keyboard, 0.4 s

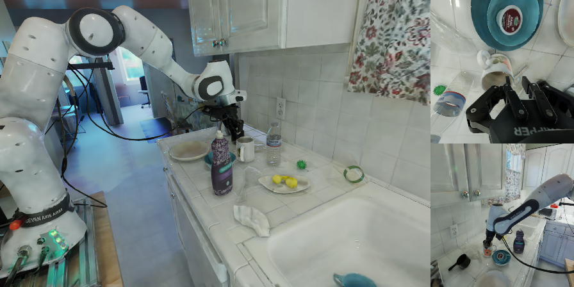R 67 357 929, 19 97 15, -58 -1 81, 32. Camera 476, -3 39 92, 100 8 0

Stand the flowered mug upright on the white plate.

> r1
